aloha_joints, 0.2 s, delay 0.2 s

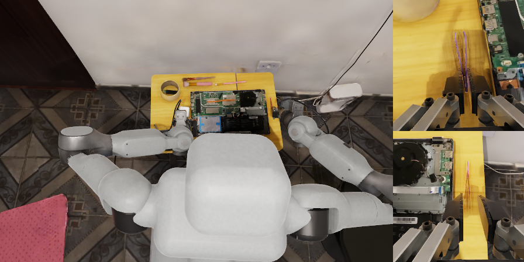R joints -46 23 -18 112 87 -25 37, 469 -280 75, 57 6 -82, 9 -100 0, 20. L joints 17 -46 65 -110 -95 -1 -65, 431 131 14, 56 2 -83, 2 -100 -1, 5. Camera -36 53 1285, 30 1 -95, 5 -100 0
[0.292, -0.805, 1.132, -1.911, -1.666, -0.024, -1.142, 0.05, -0.810, 0.399, -0.316, 1.960, 1.522, -0.441, 0.651, 0.20]

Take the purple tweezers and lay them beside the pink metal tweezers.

[0.236, -0.762, 1.093, -2.028, -1.724, 0.021, -1.216, 0.00, -0.810, 0.399, -0.316, 1.960, 1.522, -0.441, 0.651, 0.20]
